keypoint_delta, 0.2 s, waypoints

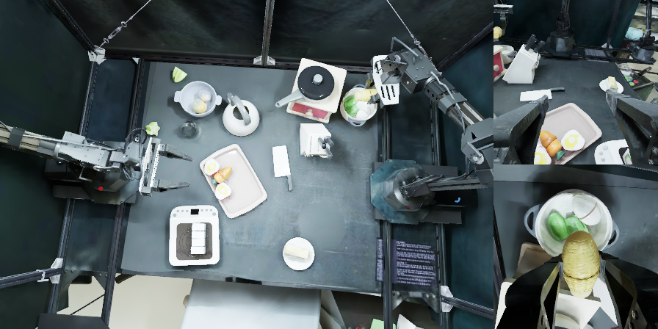R 381 925 410, 0 100 -2, 10 -1 -99, 33. L -153 827 154, 99 9 -12, -10 -16 -98, 62. Camera 1057, 0 98 20, 100 0 0

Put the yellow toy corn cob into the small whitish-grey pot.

R500503500502500491500501511 L500500500500500500500500500
